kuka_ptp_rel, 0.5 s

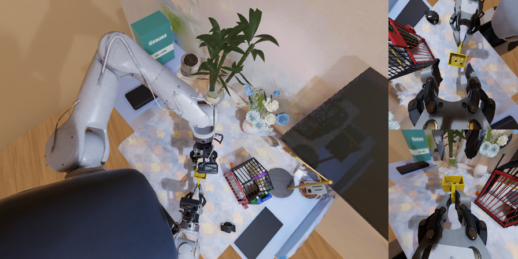R joints -67 -43 11 -117 -64 21 -10, 276 49 163, 59 80 -10, 81 -59 5, 8. L joints -32 -44 43 -108 37 -48 -1, 321 101 231, -21 -55 -81, -91 41 -4, 57. Camera 230 -11 1020, 15 33 -93, 91 -41 0

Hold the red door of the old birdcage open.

R: PTP_REL {A1 -6.83, A2 0.64, A3 3.13, A4 4.46, A5 3.63, A6 9.20, A7 -9.22}
R: GRIP(0.0)
L: PTP_REL {A1 -4.70, A2 0.32, A3 3.41, A4 -3.34, A5 -18.53, A6 8.83, A7 -4.89}
L: GRIP(56.1)
